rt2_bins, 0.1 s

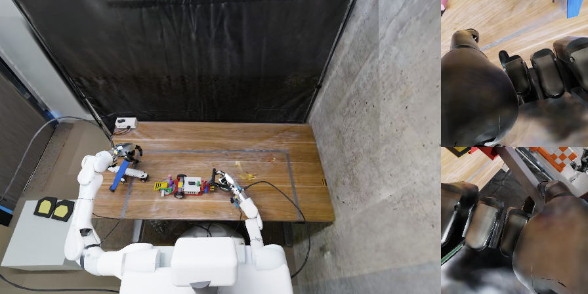R 478 -11 158, 13 99 -10, -99 13 4, 11, tips -24 -151 235, -24 -171 237, -7 -144 142, 13 -146 138, 32 -150 128. L 562 386 251, -5 -33 -94, 99 14 -10, 38, tips -34 145 233, -35 192 233, -12 152 144, 5 158 133, 24 162 123. Camera -106 -29 1373, 55 -2 -83, -2 -100 2

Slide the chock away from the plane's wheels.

0 127 130 128 128 129 127 255 128 128 128 128 128 128 128 128 128 128 128 128 128 128 128 128 128 128 128 128 128 148 128 128 128 128 128 128 128 128 128 128 128 128 128 128 128
